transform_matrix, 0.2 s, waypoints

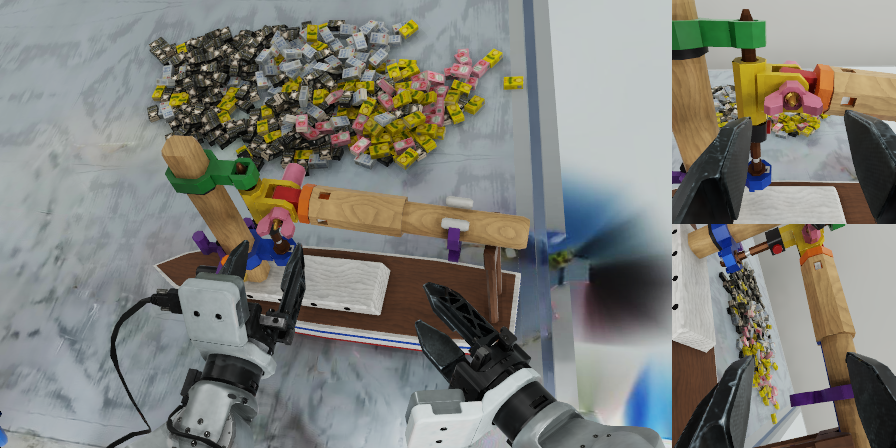R 273 -123 162, 72 70 1, 23 -26 94, 49. L 309 21 202, 99 -10 3, -10 -99 2, 49. Camera 0 -198 717, 53 25 -81, 14 -97 -21
right matrix: -0.657 0.233 0.717 0.273 0.669 -0.259 0.697 -0.123 0.348 0.937 0.015 0.162; gripper: 0.049
left matrix: -0.033 -0.104 0.994 0.309 0.023 -0.994 -0.103 0.021 0.999 0.020 0.035 0.202; gripper: 0.049

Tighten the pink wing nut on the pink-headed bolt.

right matrix: -0.656 0.233 0.718 0.273 0.669 -0.260 0.696 -0.123 0.348 0.937 0.015 0.162; gripper: 0.050
left matrix: -0.030 -0.100 0.994 0.315 0.029 -0.995 -0.100 0.023 0.999 0.026 0.033 0.201; gripper: 0.050
